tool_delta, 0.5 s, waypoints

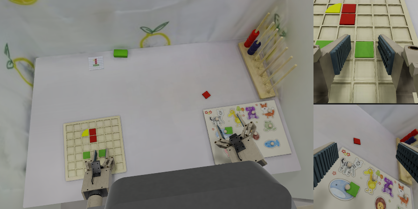R 239 770 199, -15 48 87, 78 -48 40, 71. L -204 881 106, -12 66 74, 99 0 16, 36. Camera 904, 0 95 32, 100 0 0

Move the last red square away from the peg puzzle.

R513490668536449512481 L500500500500500500501
